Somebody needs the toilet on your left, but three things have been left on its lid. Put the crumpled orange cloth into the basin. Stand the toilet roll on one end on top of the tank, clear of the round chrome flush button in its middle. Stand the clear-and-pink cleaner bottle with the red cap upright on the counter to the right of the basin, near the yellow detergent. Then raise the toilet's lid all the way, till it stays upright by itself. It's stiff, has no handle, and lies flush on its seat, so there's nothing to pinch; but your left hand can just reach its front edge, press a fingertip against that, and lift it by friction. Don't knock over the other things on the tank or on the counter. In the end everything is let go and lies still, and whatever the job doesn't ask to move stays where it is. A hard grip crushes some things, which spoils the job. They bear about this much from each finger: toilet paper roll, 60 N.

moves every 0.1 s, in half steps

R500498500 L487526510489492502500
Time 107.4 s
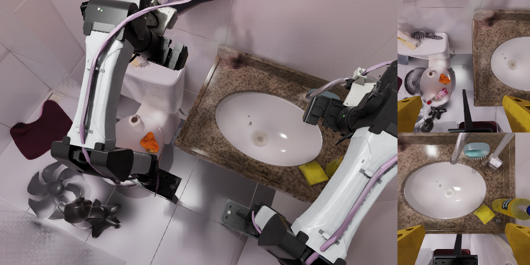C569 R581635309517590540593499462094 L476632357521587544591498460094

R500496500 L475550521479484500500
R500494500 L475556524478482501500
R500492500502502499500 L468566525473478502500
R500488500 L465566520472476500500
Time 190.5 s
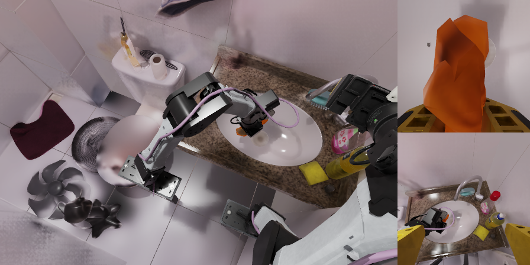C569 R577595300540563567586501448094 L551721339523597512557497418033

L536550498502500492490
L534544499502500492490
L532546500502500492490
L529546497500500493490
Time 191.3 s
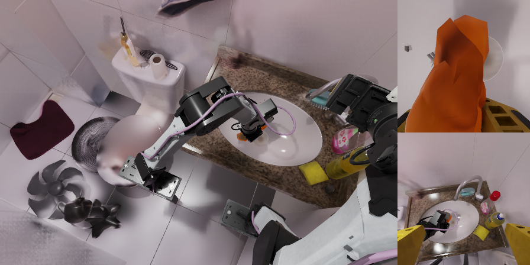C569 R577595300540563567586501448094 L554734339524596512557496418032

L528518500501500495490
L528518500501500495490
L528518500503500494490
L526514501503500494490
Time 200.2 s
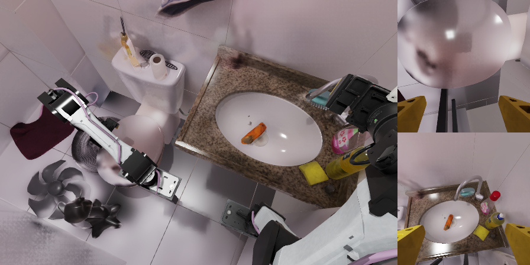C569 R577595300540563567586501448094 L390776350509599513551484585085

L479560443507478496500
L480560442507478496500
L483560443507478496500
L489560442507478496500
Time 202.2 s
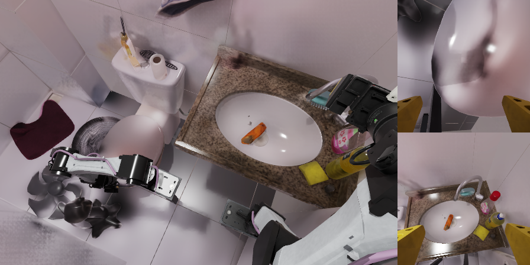C569 R577595300540563567586501448094 L390817307498597525501475597093

L527512487504494495500
L528510488504494495500
L528510488504494495500
L525510488504494495500
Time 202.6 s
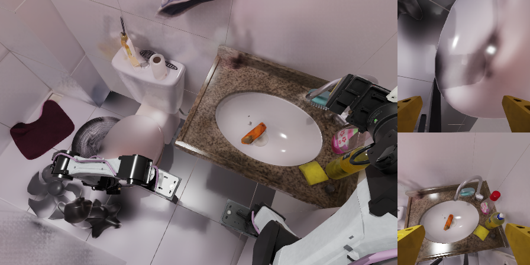C569 R577595300540563567586501448094 L392820305497597526498474597093

L523506491504494495500
L520504495503496494500
L518500499503498494500
L518498499503498494500
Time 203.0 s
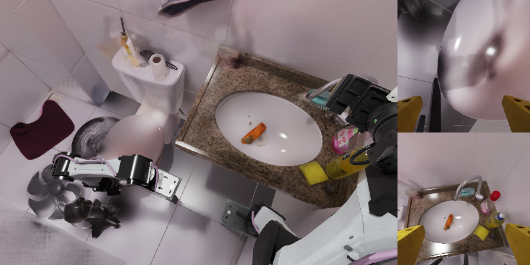C569 R577595300540563567586501448094 L392820304496597526497474597093

L522498499503498494500
L522498499503498494500
L521498500503498494500
L516500500
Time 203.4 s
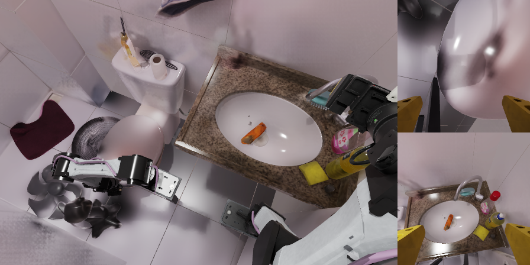C569 R577595300540563567586501448094 L392820304497596527497473596093

L512500500
L509500499
L506500499
L504500500
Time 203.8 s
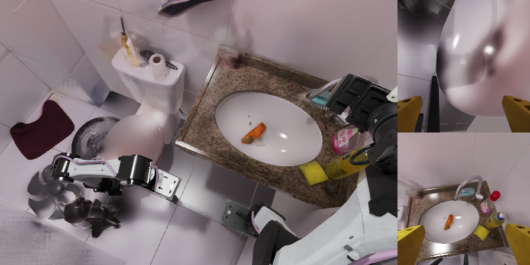C569 R577595300540563567586501448094 L394820305498596528496472596093

hold
hold
hold
L500518500
L498538501
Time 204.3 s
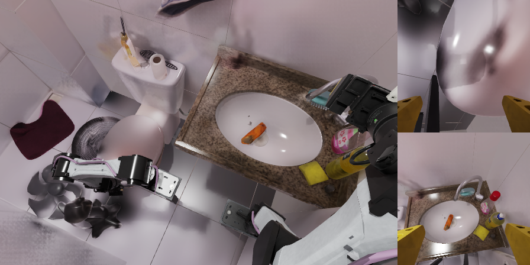C569 R577595300540563567586501448094 L394821304499596528496472596093

L503558501
L501566502
L496546516505502501500
L488526532511504503500
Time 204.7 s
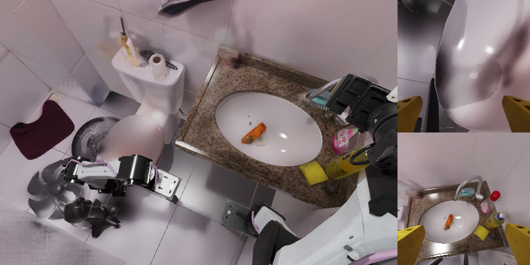C569 R577595300540563567586501448094 L395831305498596528495472596093

L478498559521508504500
L465482580528510509500
L466478577528510509500
L465470580533508509500
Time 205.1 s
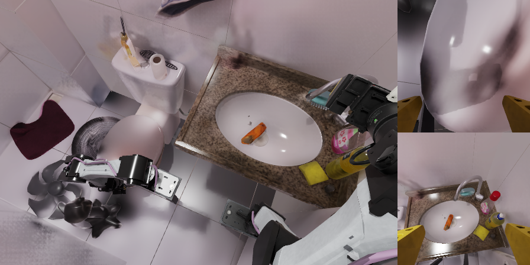C569 R577595300540563567586501448094 L394832308499595531496469595094

L461460592538512510500
L463446593538512510500
L463432593541514511500
L458418596541514511500
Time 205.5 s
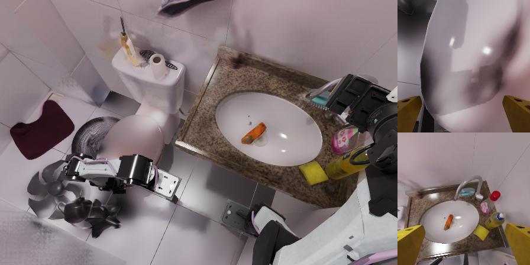C569 R577595300540563567586501448094 L394830308497596529496470595095

L452410597543514510500
L452408597543514510500
L450408598544514509500
L450416598545514511500
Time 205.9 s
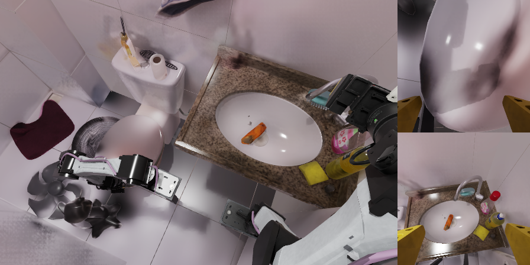C569 R577595300540563567586501448094 L394824309497596529496471596095

L450426598545514511500
L452436597544514512500
L451442595544514512500
L451444595545514511500
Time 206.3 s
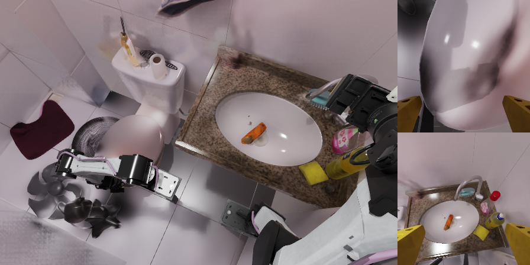C569 R577595300540563567586501448094 L394822309497596529496471596095

L451446595544514509500
L451446595544514509500
L452446597544514509500
L454446596544514509500
L454446596544514509500
L466456568536510507500
L476466542528508505500
L477468536527506503500
L484482512523504503500
L493496488516502500500
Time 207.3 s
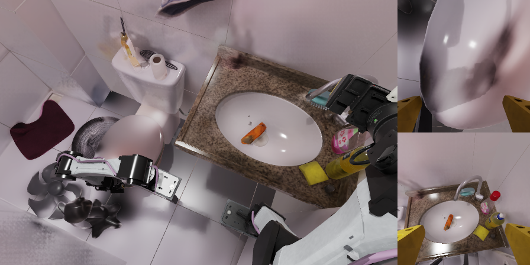C569 R577595300540563567586501448094 L394821309497594534495466594095

L496500481512502500500
L502516483519504501500
L501528490527506503500
L500518516534510503500
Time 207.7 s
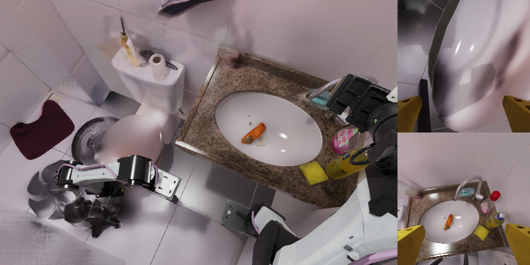C569 R577595300540563567586501448094 L393824305496591542492458590095

L502500536536512502500
L496472565535514505500
L485460582536514507500
L486442580532512507500
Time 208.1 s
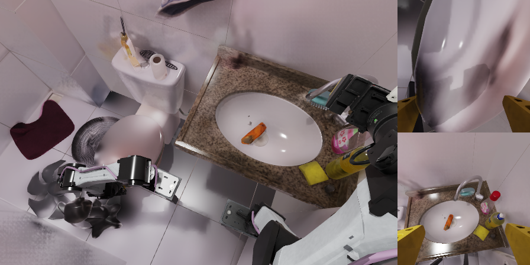C569 R577595300540563567586501448094 L395825309498586551494449586095

L480420585539508508500
L483392586542508506500
L487374586548506503500
L490362591551506501500
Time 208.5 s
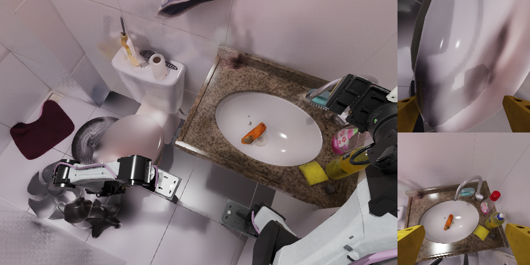C569 R577595300540563567586501448094 L395817309496587549496451587095

L494358594553506500500
L492386590553508500500
L498370596556508500500
L503348605557508499500
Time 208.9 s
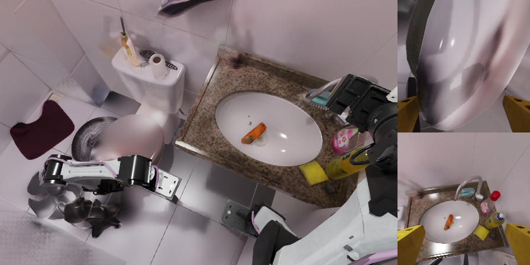C569 R577595300540563567586501448094 L396807311496586550495450586095

L503358602556508500500
L508348613556508498500
L502386603555508499500
L509358615557510499500
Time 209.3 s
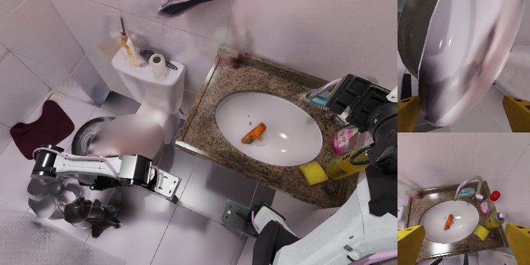C569 R577595300540563567586501448094 L398792315495585552495448585095

L505382608555510499500
L514358624557512499500
L508384613556510498500
L517360629556512498500
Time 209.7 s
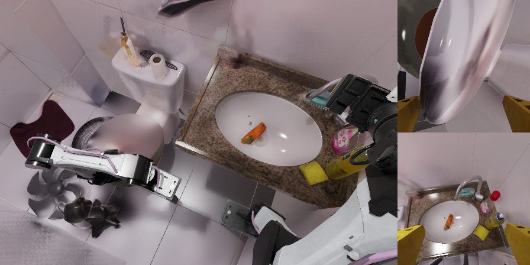C569 R577595300540563567586501448094 L400782319494585553494447584095

L510386617555512499500
L510402610555514499500
L514390621555516499500
L516400616554516497500
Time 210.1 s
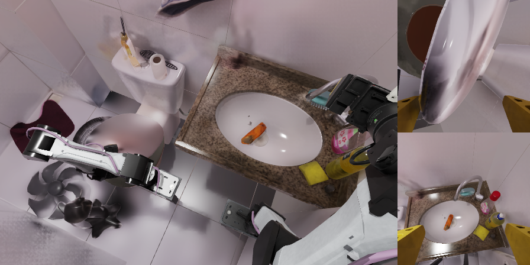C569 R577595300540563567586501448094 L401775323494584554492445583095

L509406612553518500500
L514388624553518500500
L510400605548514500500
L516372627550516503500
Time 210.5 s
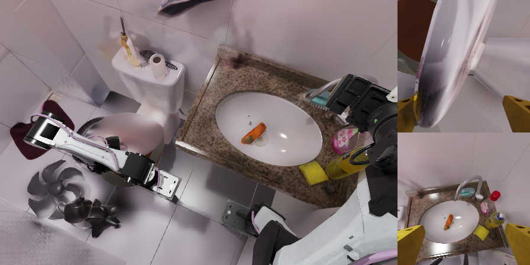C569 R577595300540563567586501448094 L405766332496581559494441580095

L507394612548514503500
L512378625546512504500
L503398605543512503500
L512382625542512506500
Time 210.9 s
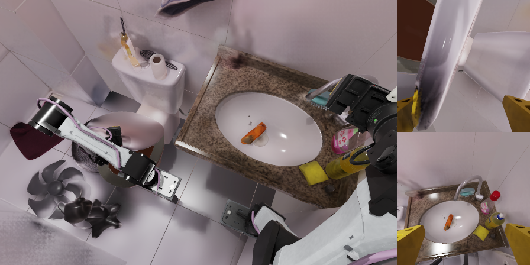C569 R577595300540563567586501448094 L410756340498577564494436577095

L517372638542510506500
L510386621539510508500
L507388625540508509500
L506396619536502507500
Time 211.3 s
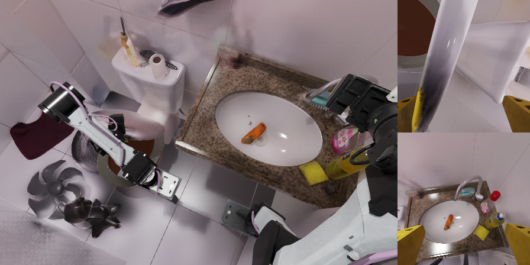C569 R577595300540563567586501448094 L415747352501573568495432573095

L511392627537504511500
L506404610537506511500
L501408606537504511500
L500410604534500511500
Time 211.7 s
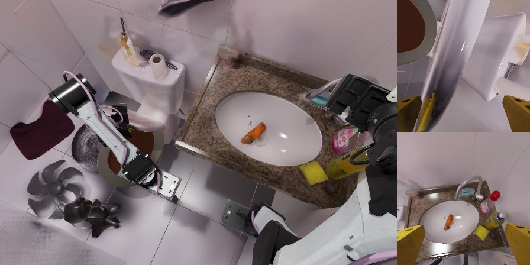C569 R577595300540563567586501448094 L419741361501570571494429570095

L510402621538502513500
L506406610538506513500
L508408613538504510500
L508408613538502510500
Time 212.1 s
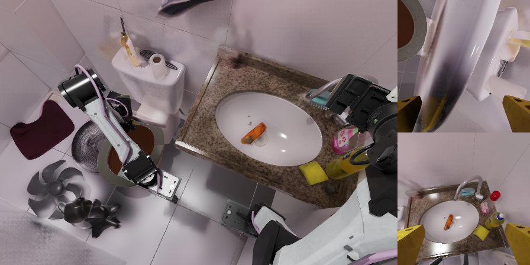C569 R577595300540563567586501448094 L422737369501568573495427568095

L518402631541504511500
L511406616541504511500
L512406618541502511500
L512406618541500511500
